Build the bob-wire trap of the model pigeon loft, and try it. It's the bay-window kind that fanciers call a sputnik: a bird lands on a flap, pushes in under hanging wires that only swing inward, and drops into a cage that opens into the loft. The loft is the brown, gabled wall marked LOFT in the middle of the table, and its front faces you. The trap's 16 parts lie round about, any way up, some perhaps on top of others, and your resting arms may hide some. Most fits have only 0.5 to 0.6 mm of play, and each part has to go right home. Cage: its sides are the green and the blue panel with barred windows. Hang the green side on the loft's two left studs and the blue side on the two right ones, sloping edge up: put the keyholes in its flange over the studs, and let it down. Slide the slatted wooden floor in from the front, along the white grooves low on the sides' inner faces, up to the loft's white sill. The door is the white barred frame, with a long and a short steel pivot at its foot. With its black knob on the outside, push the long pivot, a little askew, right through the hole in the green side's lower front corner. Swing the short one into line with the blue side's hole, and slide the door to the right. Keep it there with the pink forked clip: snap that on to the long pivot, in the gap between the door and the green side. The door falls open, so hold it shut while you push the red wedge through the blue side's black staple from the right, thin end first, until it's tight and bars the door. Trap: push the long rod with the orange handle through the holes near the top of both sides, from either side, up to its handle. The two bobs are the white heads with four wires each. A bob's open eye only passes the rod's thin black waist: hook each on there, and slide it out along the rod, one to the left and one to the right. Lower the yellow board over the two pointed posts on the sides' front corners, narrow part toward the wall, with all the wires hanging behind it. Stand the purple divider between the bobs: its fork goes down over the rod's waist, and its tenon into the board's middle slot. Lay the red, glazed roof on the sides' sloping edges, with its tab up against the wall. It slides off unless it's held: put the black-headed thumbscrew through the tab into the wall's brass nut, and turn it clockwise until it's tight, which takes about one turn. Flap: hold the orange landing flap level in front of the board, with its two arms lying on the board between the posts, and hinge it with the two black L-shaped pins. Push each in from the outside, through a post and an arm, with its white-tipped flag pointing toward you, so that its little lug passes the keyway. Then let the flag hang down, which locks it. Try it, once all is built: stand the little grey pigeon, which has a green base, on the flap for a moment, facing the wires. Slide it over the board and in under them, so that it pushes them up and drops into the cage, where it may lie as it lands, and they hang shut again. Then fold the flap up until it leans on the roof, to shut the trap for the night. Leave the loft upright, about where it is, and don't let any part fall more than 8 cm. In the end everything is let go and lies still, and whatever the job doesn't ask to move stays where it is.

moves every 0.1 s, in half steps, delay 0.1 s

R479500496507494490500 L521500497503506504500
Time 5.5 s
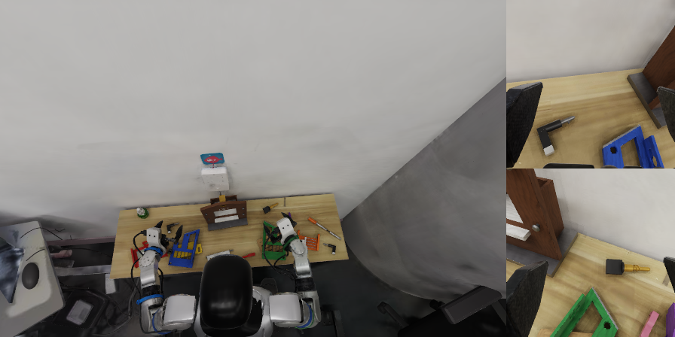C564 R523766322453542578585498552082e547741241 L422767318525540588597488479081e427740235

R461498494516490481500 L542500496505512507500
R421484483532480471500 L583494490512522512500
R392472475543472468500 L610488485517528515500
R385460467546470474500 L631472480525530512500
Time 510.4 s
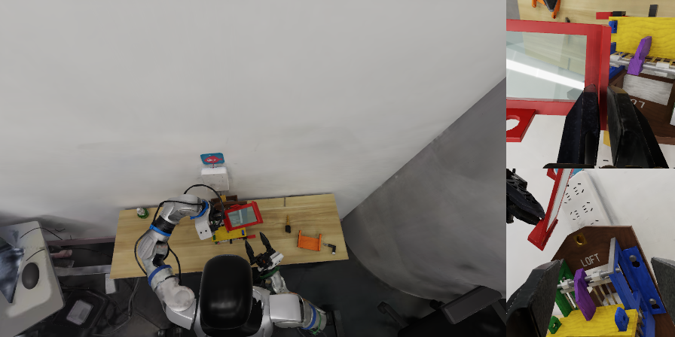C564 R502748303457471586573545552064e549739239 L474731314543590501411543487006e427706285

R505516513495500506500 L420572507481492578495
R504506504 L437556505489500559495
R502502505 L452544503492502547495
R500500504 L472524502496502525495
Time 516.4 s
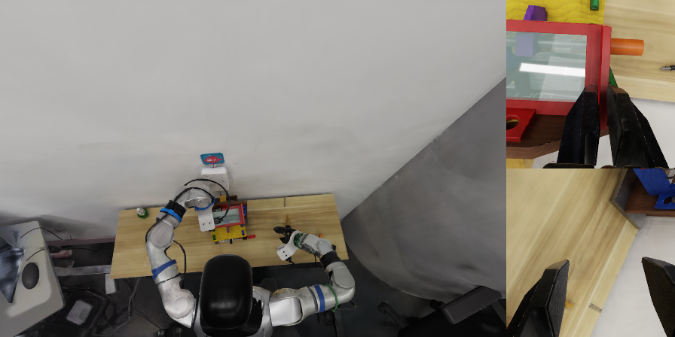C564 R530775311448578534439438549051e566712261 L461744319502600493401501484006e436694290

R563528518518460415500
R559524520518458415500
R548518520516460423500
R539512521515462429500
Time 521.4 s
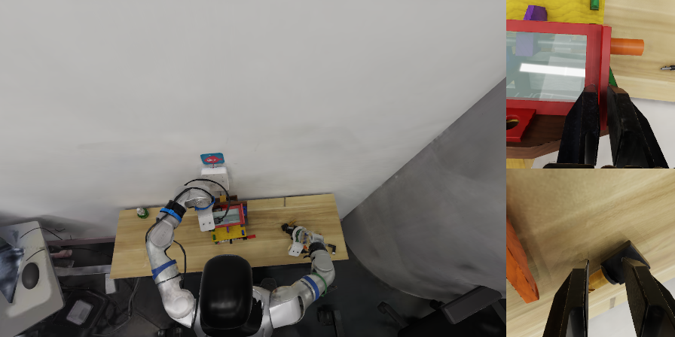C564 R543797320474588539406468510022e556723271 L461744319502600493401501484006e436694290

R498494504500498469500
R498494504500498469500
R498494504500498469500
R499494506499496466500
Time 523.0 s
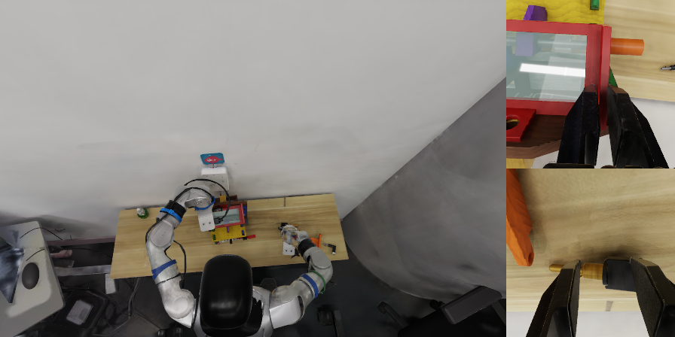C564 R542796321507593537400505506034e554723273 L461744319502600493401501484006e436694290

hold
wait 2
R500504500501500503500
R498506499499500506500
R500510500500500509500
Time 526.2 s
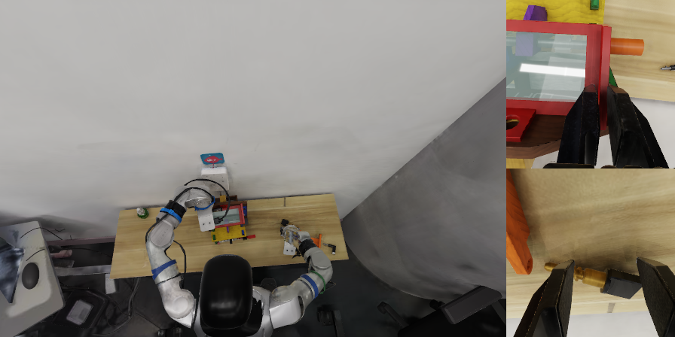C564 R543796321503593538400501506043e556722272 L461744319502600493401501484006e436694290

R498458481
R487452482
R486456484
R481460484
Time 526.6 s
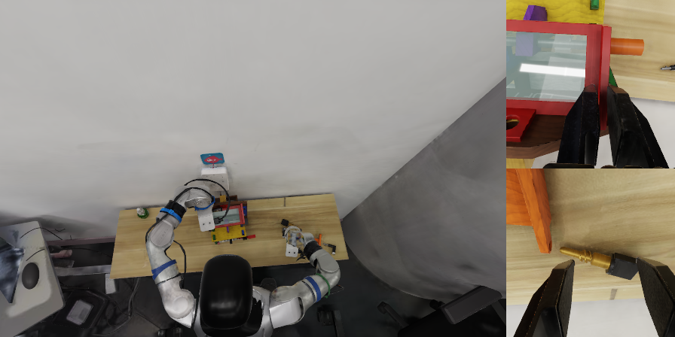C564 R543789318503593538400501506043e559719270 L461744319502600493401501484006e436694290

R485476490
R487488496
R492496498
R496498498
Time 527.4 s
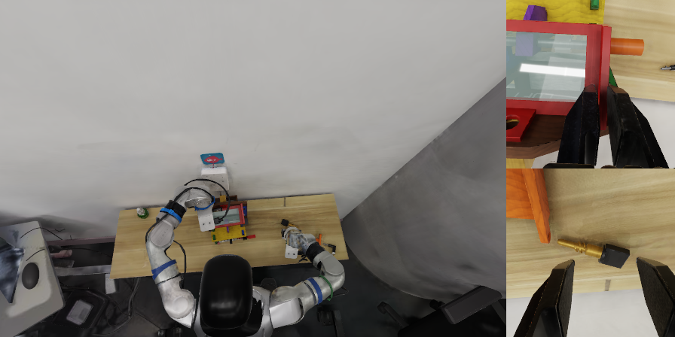C564 R542786317502593538400500506043e561716268 L461744319502600493401501484006e436694290

hold
hold
R488506496496510512500
R475514492495518524500
R456520489492534547500
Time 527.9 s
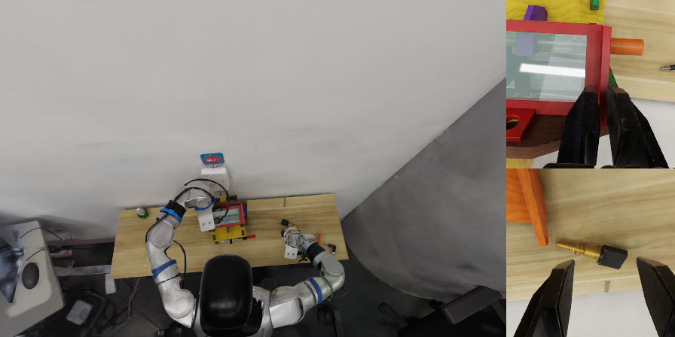C564 R541787316499594535401495511043e561718267 L461744319502600493401501484006e436694290

R441520493491546563500
R437514505494556571500
R442504518497560572500
R452492534502564572500
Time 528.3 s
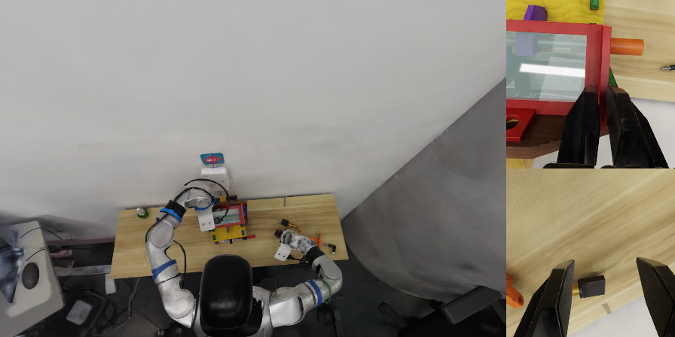C564 R531790314474590535418460540043e560722265 L461744319502600493401501484006e436694290

R464484545506568570500
R480474557509572567500
R494470562510572565500
R512462571515574563500
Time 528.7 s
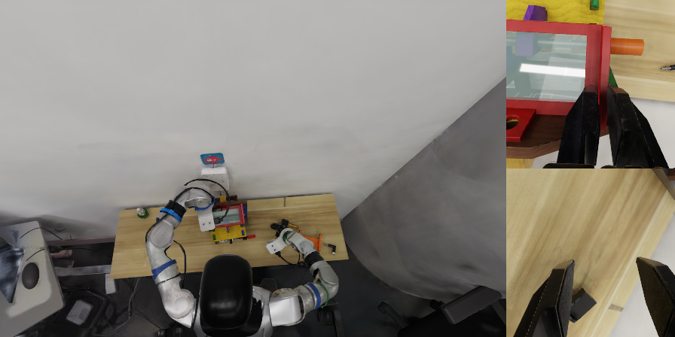C564 R527787323458572555469431566043e558728261 L461744319502600493401501484006e436694290

R523462572516574562500
R537460570517576560500
R548458569517576560500
R565458562518578558500
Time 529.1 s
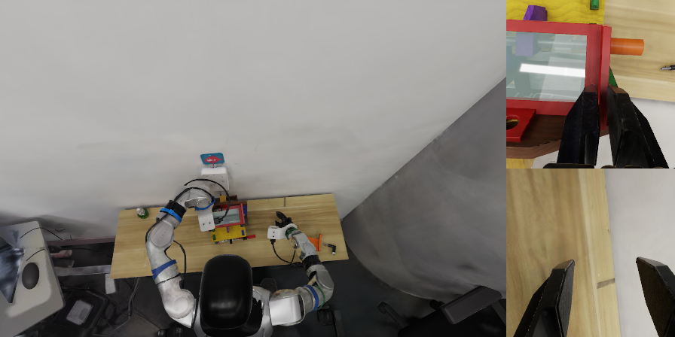C564 R533781335466551579525424560043e554732260 L461744319502600493401501484006e436694290

R572458558519578556500
R581460547520578555500
R589462542521578553500
R592468530522578555500
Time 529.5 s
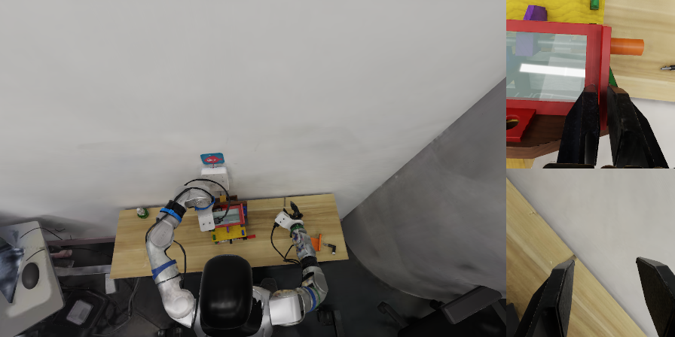C564 R548775343495534594570434528043e550736259 L461744319502600493401501484006e436694290

R598470524522578554500
R594474513522578554500
R590478507522576554500
R583488494519576556500
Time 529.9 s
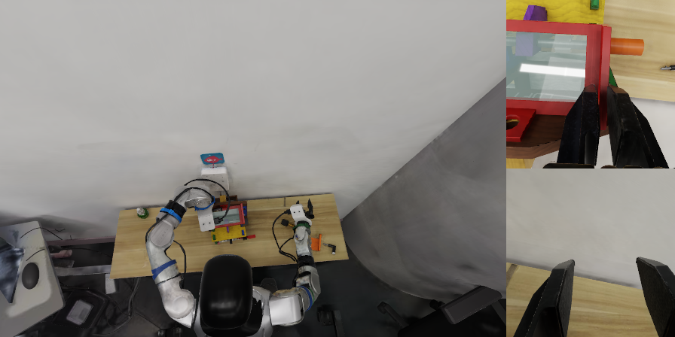C564 R564772344530527591590460482043e546739260 L461744319502600493401501484006e436694290

R575494488519574556500
R565504481516574557500
R554512478515572559500
R538524472513570560500
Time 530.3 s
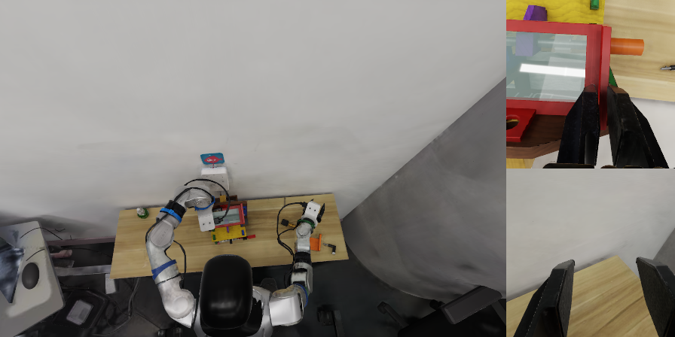C564 R576773340560535573578495438043e541740264 L461744319502600493401501484006e436694290

R527528469512568562500
R503536468508564564500
R492540467506564568500
R466546470503558571500
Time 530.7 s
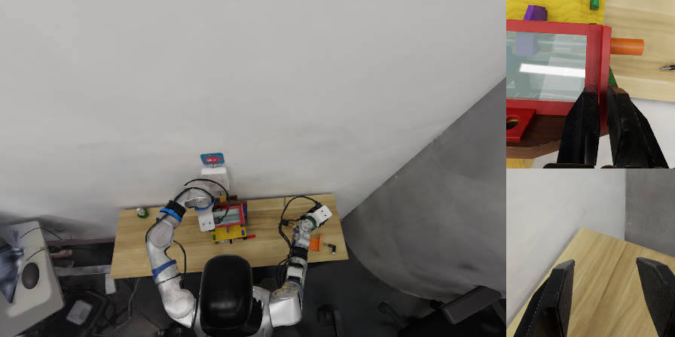C564 R579779333568555549547519414043e537740268 L461744319502600493401501484006e436694290

R453544472500556572500
R427544477496550576500
R411538482495546578500
R390530488491540581500
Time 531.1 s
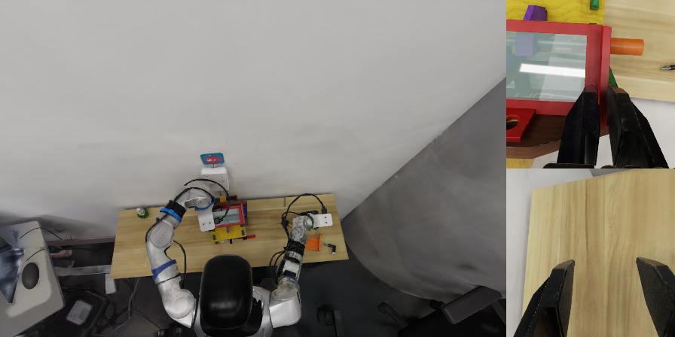C564 R567788327545586523496528404043e532738273 L461744319502600493401501484006e436694290

R377522492490534582500
R373506499490526578500
R374496502490518573500
R396486506494508557500
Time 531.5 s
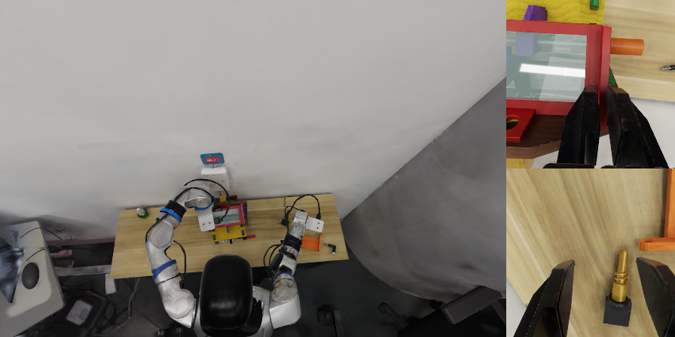C564 R547790325503599512466512407043e528736276 L461744319502600493401501484006e436694290

R420484507497504543500
R453484510498498521500
R474486512501496507500
R487488513503494499500
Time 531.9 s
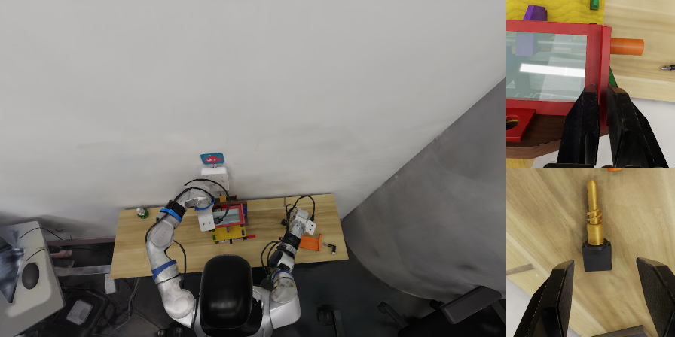C564 R540790324488599510461505408043e527736277 L461744319502600493401501484006e436694290

R491488513504494496500
R491488513504492496500
R491488513504492496500
R493492510502494496500
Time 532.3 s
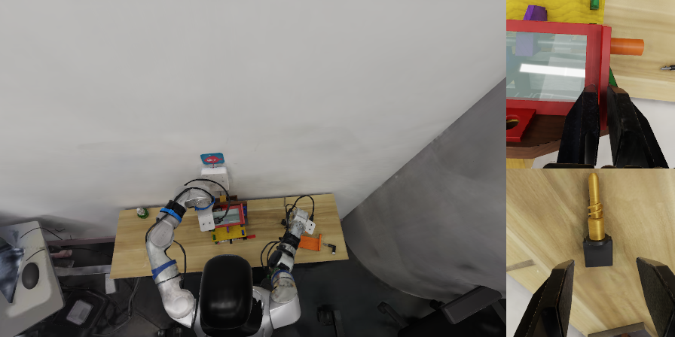C564 R540789325489599511462506408043e527735277 L461744319502600493401501484006e436694290

R496494507
R497496505
hold
hold
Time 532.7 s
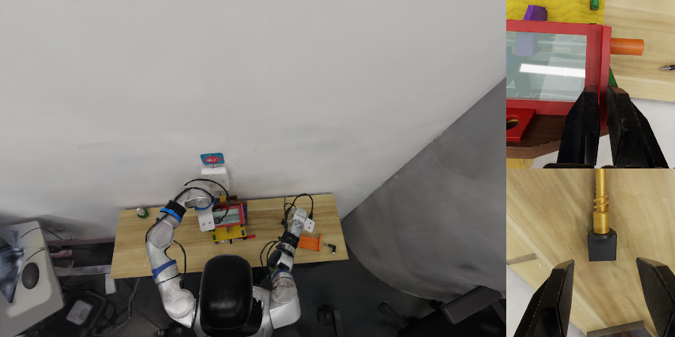C564 R539788326490599511464507407043e527735277 L461744319502600493401501484006e436694290

hold
hold
R500516500505500498494
R498528504508498497494
R499532502508498497500
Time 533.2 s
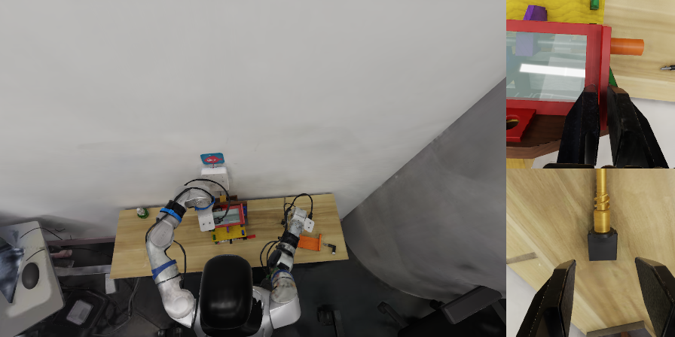C564 R539790326491599514464510407038e527735277 L461744319502600493401501484006e436694290

R494532499
R498526499
R498524499
R500514500
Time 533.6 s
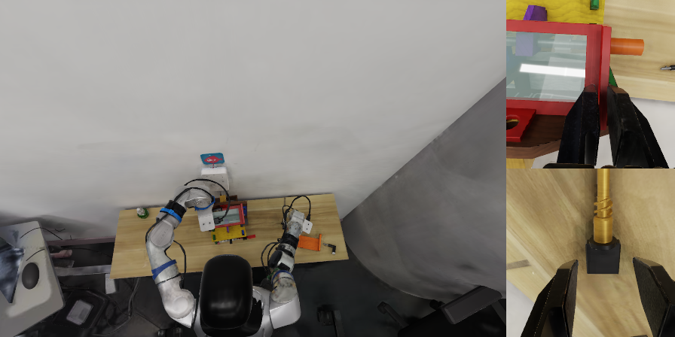C564 R538795326490598515466511407038e528735277 L461744319502600493401501484006e436694290

R502514501
R502514501
R501516503
R499514502
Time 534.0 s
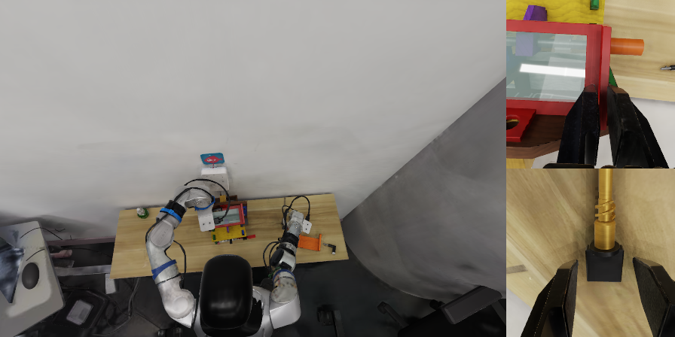C564 R538797327490598515466511407038e529734278 L461744319502600493401501484006e436694290

R501510498
R502506496
hold
R503502499
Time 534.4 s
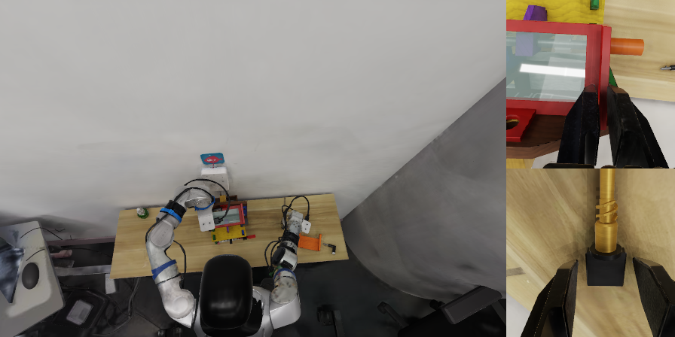C564 R538797327490598515466511407038e530733279 L461744319502600493401501484006e436694290

R503502499
R502502496
hold
hold
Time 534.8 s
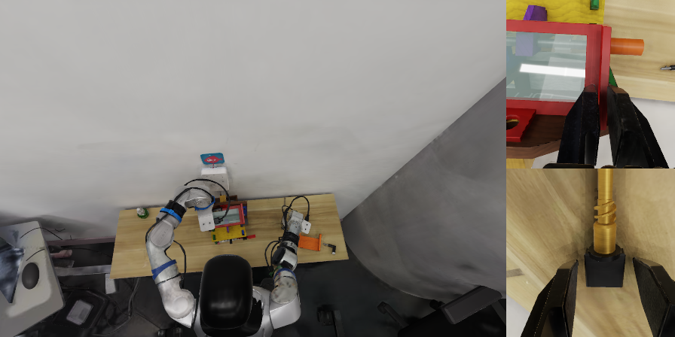C564 R538797328490598516465512407038e530733279 L461744319502600493401501484006e436694290

R499504497
R497504496
hold
hold
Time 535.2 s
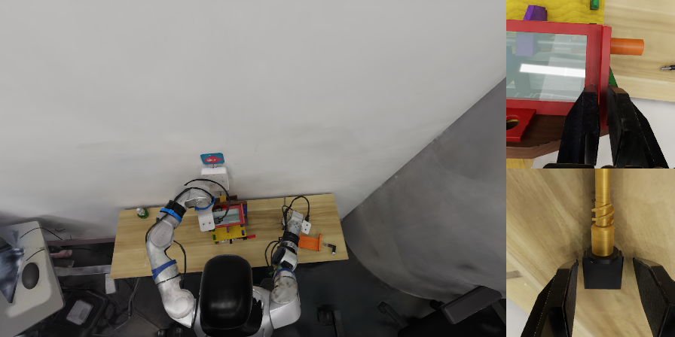C564 R538798327490598515465511407038e530733279 L461744319502600493401501484006e436694290

hold
hold
hold
R500500500502500501482
R500500500502500501482
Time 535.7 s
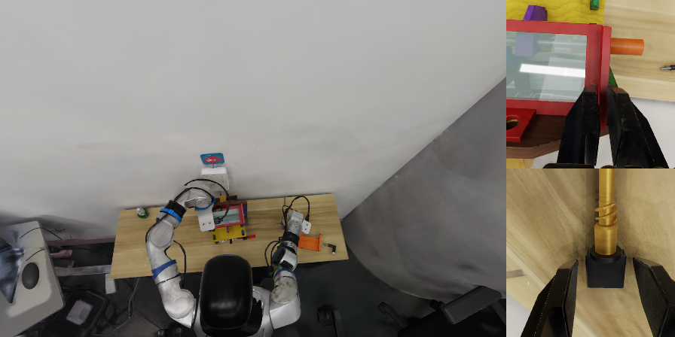C564 R538798327490598515465511407030e530733279 L461744319502600493401501484006e436694290

R500500500502500501490
R497500501500500500494
R499500502500500500494
R500500500500500500494
R499500502500500500504
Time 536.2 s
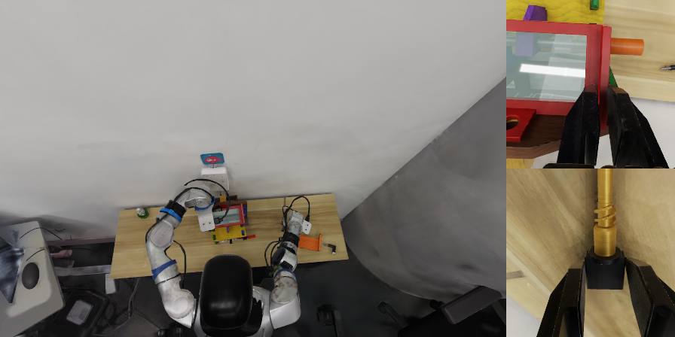C564 R538798327491598516465511407026e530734279 L461744319502600493401501484006e436694290

hold
hold
hold
R495478493
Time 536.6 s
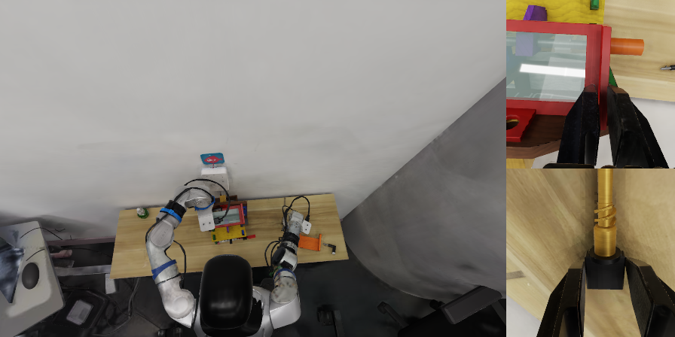C564 R538798327491598516465511407026e529734278 L461744319502600493401501484006e436694290

R491458487
R496450485497488496500
R502452487496476496500
R496470480486448493500
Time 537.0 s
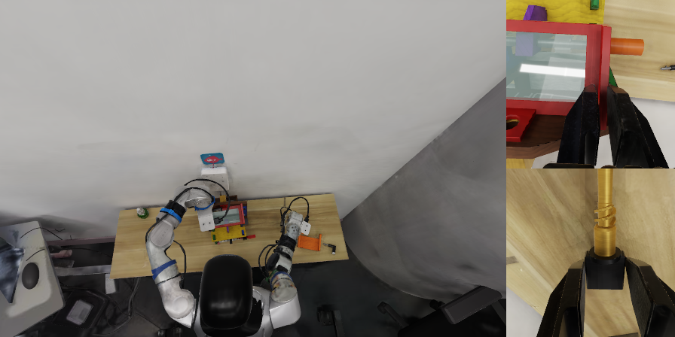C564 R536791323490599511474508404026e527737275 L461744319502600493401501484006e436694290

R495482473479428489500
R506490474478414485500
R509490478482410482500
R512494484490406484500
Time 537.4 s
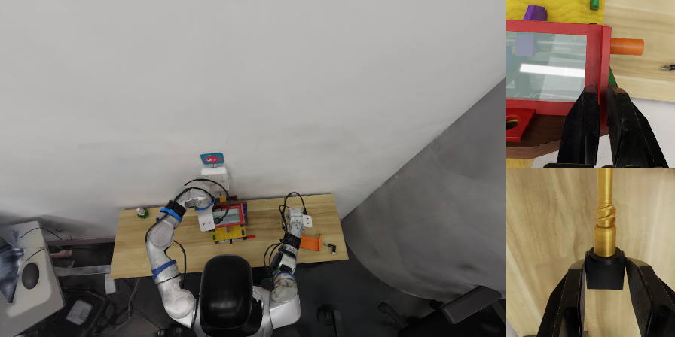C564 R538789319497600497516498401026e531735276 L461744319502600493401501484006e436694290

R512498486494404486500
R510502480497404496500
R507506472498406504500
R503508453494416517500
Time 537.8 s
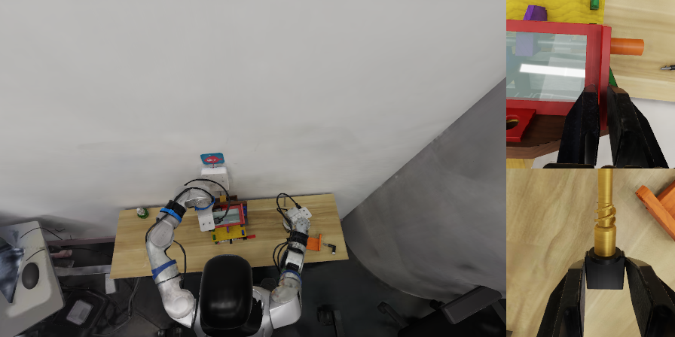C564 R542789316504600496566494425026e538732277 L461744319502600493401501484006e436694290

R501510436490426524500
R502508429487448527500
R497506434488464525500
R498500459492484516500
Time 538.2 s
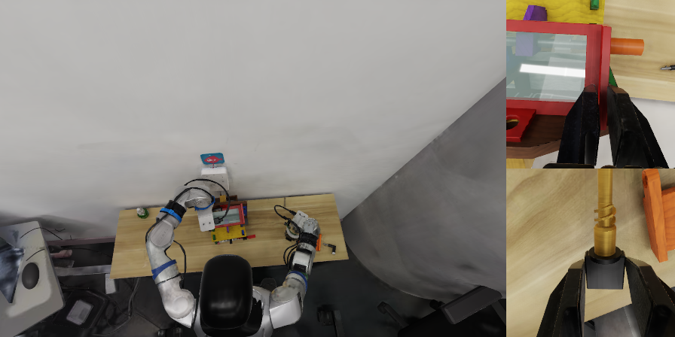C564 R543791304493599488590501455026e543730276 L461744319502600493401501484006e436694290

R500498482496494507500
R497496501
R498496504
R500496504
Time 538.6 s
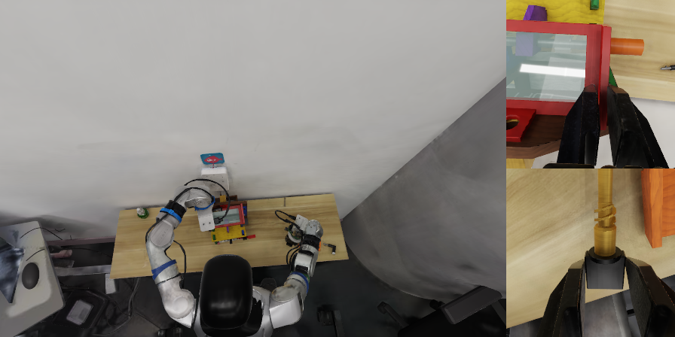C564 R542791302491599486591502458026e545730275 L461744319502600493401501484006e436694290

R500496504
R500496504
R500496504
hold
hold
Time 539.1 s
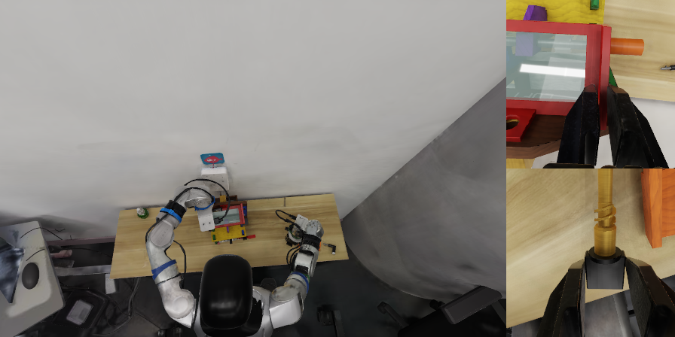C564 R542791303490599487590503457026e545730276 L461744319502600493401501484006e436694290

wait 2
R500512500
R500522500
R506530496
R507522495
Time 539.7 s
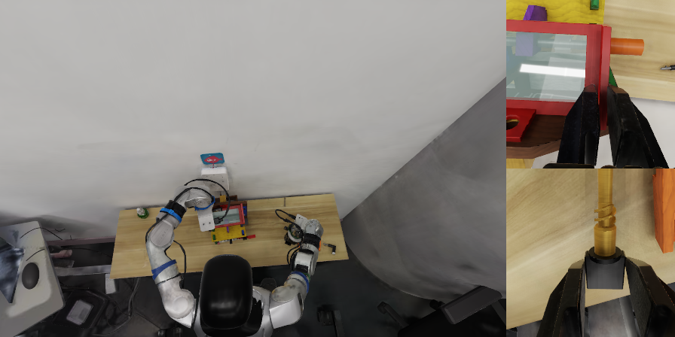C564 R541793303488599488590505456026e545729277 L461744319502600493401501484006e436694290

R508518493
R506518496
R505520498
R509516496
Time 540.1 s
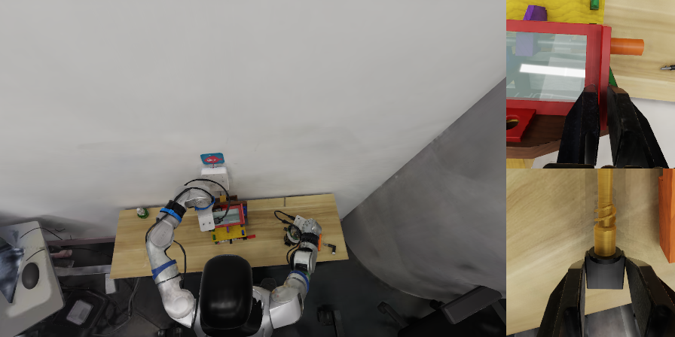C564 R541795304488599488590506456026e544728278 L461744319502600493401501484006e436694290

R511516492
R509516496
R509514496
R511510492
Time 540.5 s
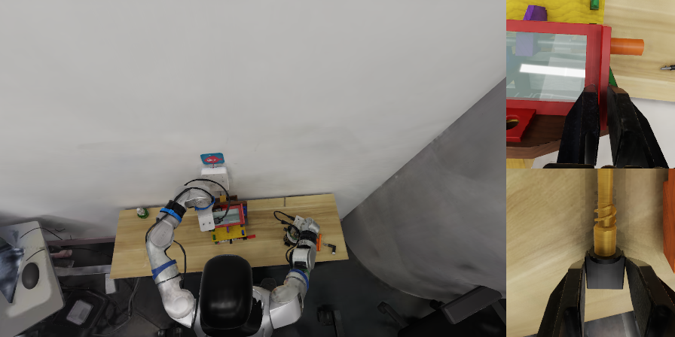C564 R541797304488599488590505456026e543727280 L461744319502600493401501484006e436694290

R506506492
R505504494
R504504496
R503504495
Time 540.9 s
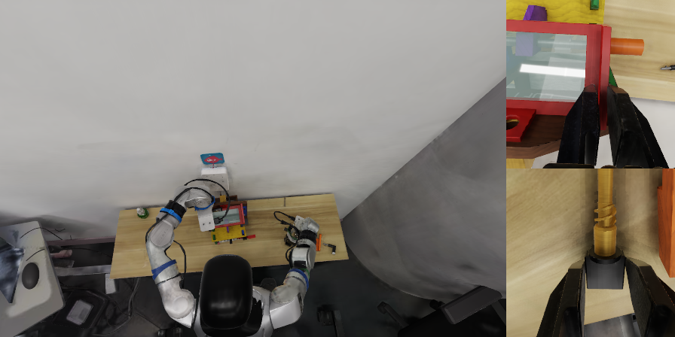C564 R542797303489599488590505456026e543727280 L461744319502600493401501484006e436694290

R503504495
R502504496
hold
hold
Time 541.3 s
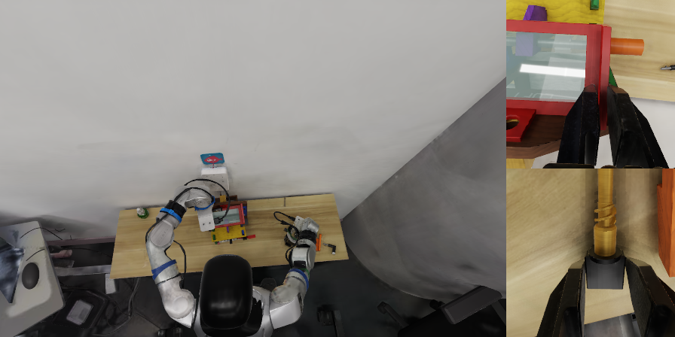C564 R542798303489599488590504456026e543727280 L461744319502600493401501484006e436694290

R501502498500500500514
R500502500500502500512
R500500500499502502508
hold
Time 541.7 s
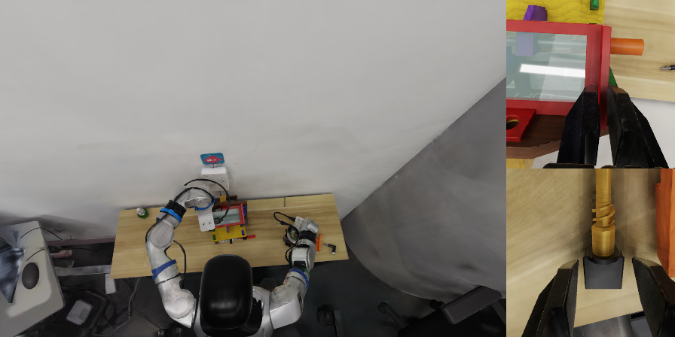C564 R542798303489599487590504456037e543726280 L461744319502600493401501484006e436694290

hold
hold
R503484504
R504470506
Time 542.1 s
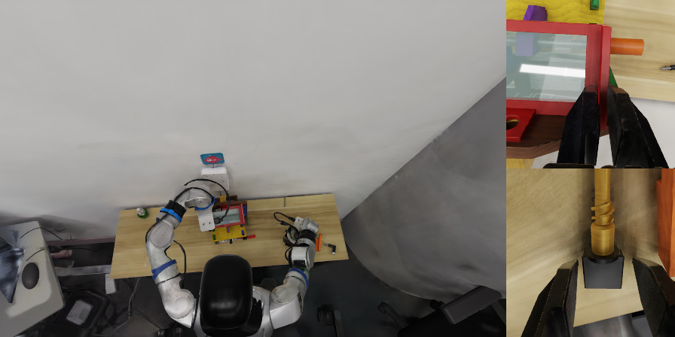C564 R543797302491599486590502457038e543727280 L461744319502600493401501484006e436694290

R497462510
R495462511
R497476505
R496486504
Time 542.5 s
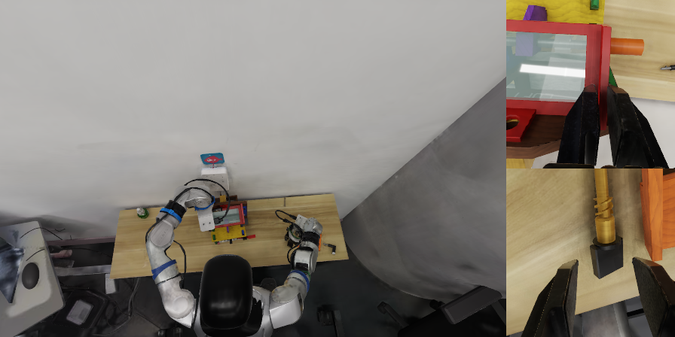C564 R543792304491599487590503457038e545728278 L461744319502600493401501484006e436694290

R497496501
R496498500
R496498500
R496498500
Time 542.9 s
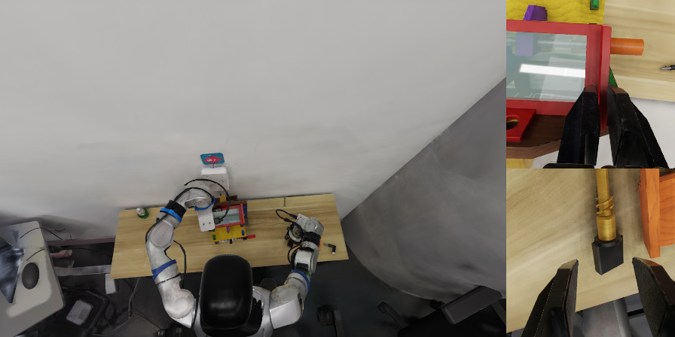C564 R543792304490599487590503456038e545728277 L461744319502600493401501484006e436694290

hold
hold
hold
hold
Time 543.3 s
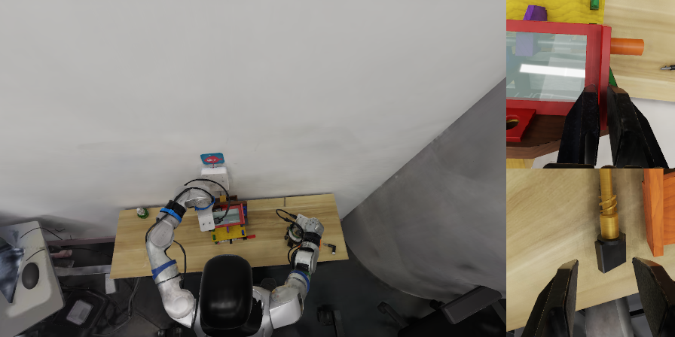C564 R543792304489599487590504456038e545728277 L461744319502600493401501484006e436694290

hold
R502488501
R503478504
R501472507
R499472506
R504480520509490491500
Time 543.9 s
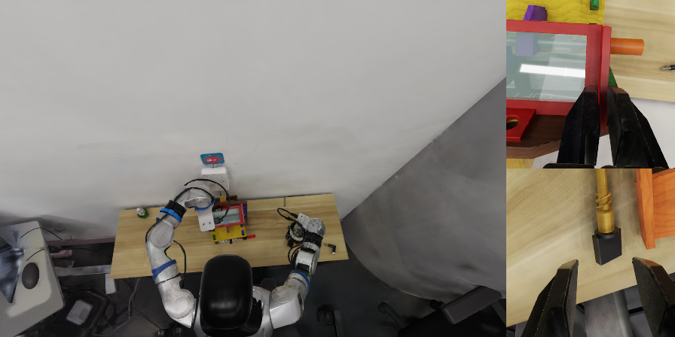C564 R544787304491599487590503456038e545728277 L461744319502600493401501484006e436694290

R507490535518480482500
R518496558529464465500
R531498573536452451500e504496502
R535496578541442444500e509498496
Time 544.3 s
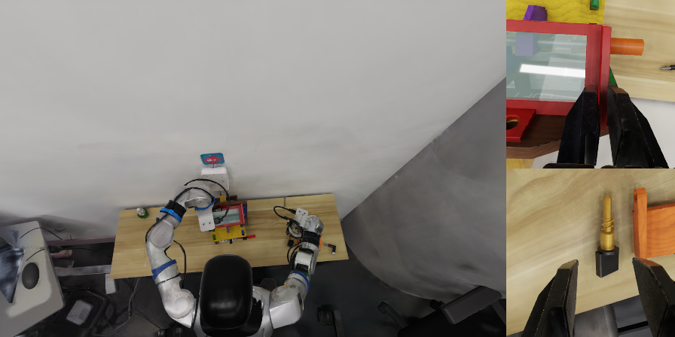C564 R548786314511599505597491476038e546729276 L461744319502600493401501484006e436694290

R534498575542436443500
R530496566540432442500
R532490561541430440500
R528484547540428442500
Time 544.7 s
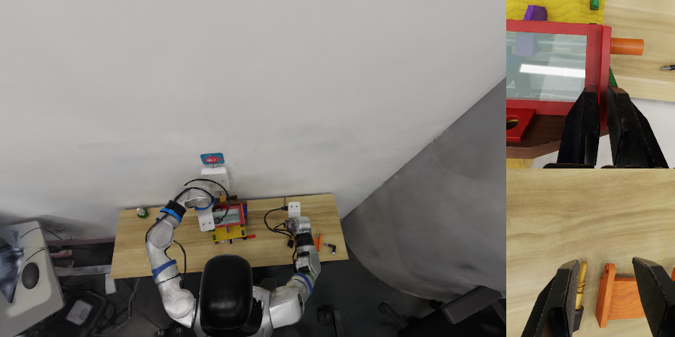C564 R554787323534587535592461509038e550729272 L461744319502600493401501484006e436694290

R522480538539426444500
R511472523532424444500
R498468517529422445500
R494464504521422444500
